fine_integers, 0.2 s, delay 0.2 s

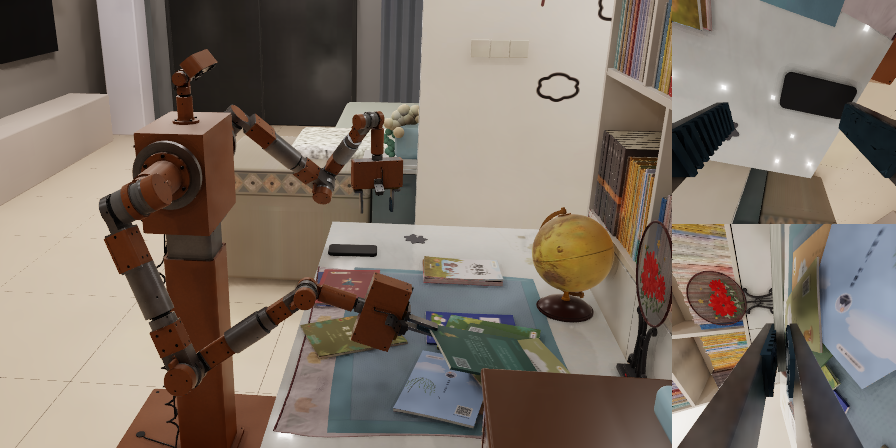R 633 -318 121, 95 3 -31, -31 0 -95, 6. L 468 411 153, 1 0 -100, -97 -26 -1, 88. Base. Head 0 52. Camera 583 -1724 877, -11 93 -34, 99 11 0
63288,-31800,12145,-14510,14122,-10185,624,46848,41134,15299,-24908,19102,-80,8789,0,0,0,2,9082

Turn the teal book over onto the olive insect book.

60122,-30078,12999,-14528,12263,-9889,0,46841,41140,15290,-24934,19079,-96,8759,0,0,5,2,9054
